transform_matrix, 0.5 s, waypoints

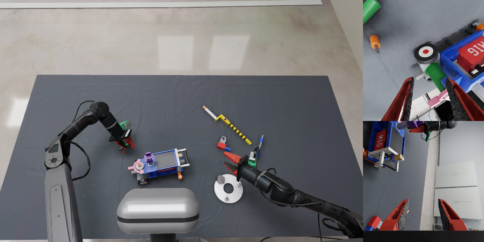R 353 -226 291, 65 68 -35, 39 10 91, 50. L 475 186 121, -41 -42 -81, -5 -87 49, 39. Camera 65 -30 1208, 45 -3 -89, -3 -100 2
right matrix: -0.653 0.392 0.648 0.353 0.730 0.097 0.677 -0.226 0.203 0.915 -0.349 0.291; gripper: 0.050
left matrix: 0.909 -0.052 -0.413 0.475 -0.243 -0.873 -0.424 0.186 -0.338 0.486 -0.806 0.121; gripper: 0.039

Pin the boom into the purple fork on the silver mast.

right matrix: -0.653 0.392 0.648 0.353 0.730 0.098 0.677 -0.226 0.202 0.915 -0.350 0.291; gripper: 0.051
left matrix: 0.792 -0.561 -0.241 0.507 -0.601 -0.785 -0.150 0.209 -0.105 0.264 -0.959 0.087
